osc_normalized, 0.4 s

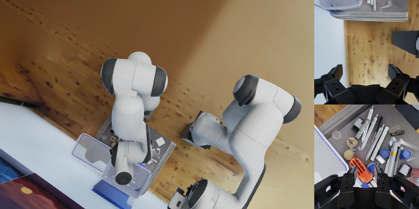R 323 -166 123, -15 -30 -94, -76 65 -8, 34. L 340 224 318, 4 1 -100, -100 4 -4, 85. Camera 139 -35 1259, -14 -8 -99, -49 87 0

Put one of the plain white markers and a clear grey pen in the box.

[-0.135, -0.093, -0.151, 0.075, 0.027, -0.411, 0.22, 0.000, 0.000, 0.000, 0.000, 0.000, 0.000, -1.00]
